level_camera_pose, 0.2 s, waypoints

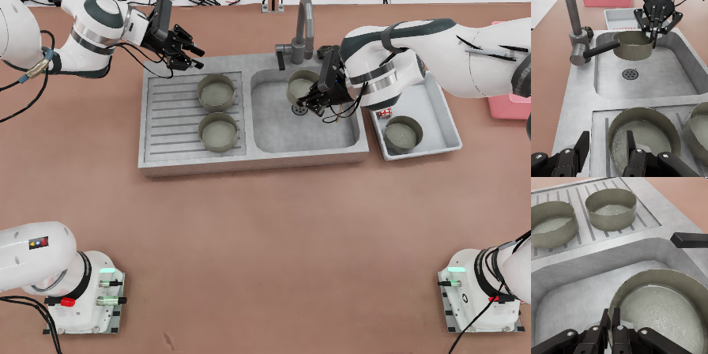R 101 909 591, -71 69 17, 25 1 97, 8. L -198 845 696, 77 64 -1, -1 0 -100, 43. Camera 1037, -1 93 36, 100 1 0
R525727398429569517525501597008 L450711424577564499499500400043

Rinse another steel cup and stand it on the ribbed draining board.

R526726398428568510529518594000
